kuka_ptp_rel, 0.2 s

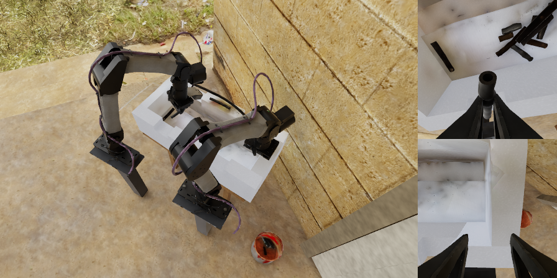R joints -27 78 56 -59 -4 -22, 231 -314 578, 18 -1 -98, -9 -100 -1, 49. L joints -29 104 76 -68 0 -7, 263 62 544, -10 5 -99, -39 -92 -1, 11. Camera -252 -374 1401, 45 26 -85, 50 -87 0

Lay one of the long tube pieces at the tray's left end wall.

R: GRIP(50.1)
L: PTP_REL {A1 4.67, A2 -3.47, A3 -4.55, A4 3.83, A5 -1.07, A6 0.03}
L: GRIP(7.7)
